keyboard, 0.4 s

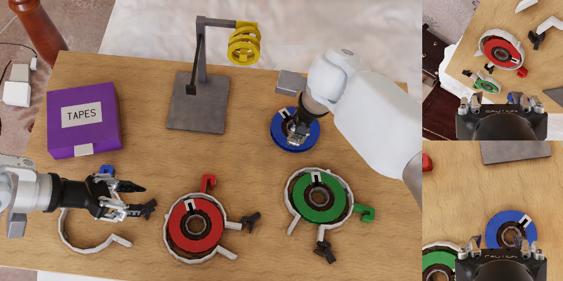R 197 906 469, -8 99 13, 30 -11 95, 63. L -129 789 259, 81 58 12, -41 39 82, 59. Camera 1072, 0 90 44, 100 0 0

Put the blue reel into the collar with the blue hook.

R> d5 f8 s1 k4 q1 l2 L> d8 r6 s5 k2 l4
